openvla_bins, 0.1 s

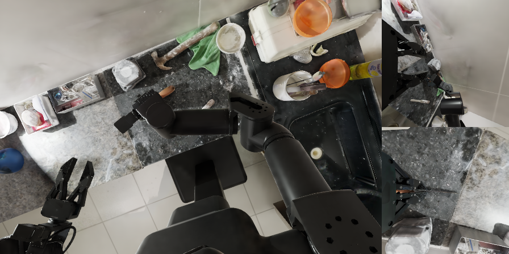R -192 -94 858, -22 -11 97, -62 -76 -22, 5. L -343 112 613, 20 -91 36, 98 21 -1, 43. Camera 880, -3 10 -99

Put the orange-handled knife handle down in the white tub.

128 129 118 128 128 128 0 128 128 128 128 128 128 107
